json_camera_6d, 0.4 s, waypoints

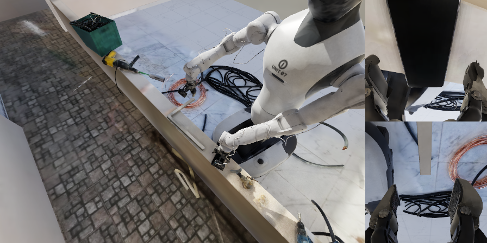R 65 -230 1313, 1 54 84, -68 -62 40, 69. L 264 242 1104, 0 55 84, -85 -44 28, 101. Camera 1092, 0 -54 -84
{"right": {"position": [0.065, -0.230, 1.313], "rotation": [-0.737, 0.571, -0.361, -0.676, -0.617, 0.403], "gripper": 0.069}, "left": {"position": [0.264, 0.242, 1.104], "rotation": [-0.521, 0.715, -0.467, -0.854, -0.437, 0.284], "gripper": 0.101}}

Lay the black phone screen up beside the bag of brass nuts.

{"right": {"position": [0.064, -0.230, 1.313], "rotation": [-0.737, 0.572, -0.361, -0.676, -0.616, 0.404], "gripper": 0.070}, "left": {"position": [0.265, 0.254, 1.123], "rotation": [-0.521, 0.716, -0.465, -0.854, -0.436, 0.286], "gripper": 0.102}}
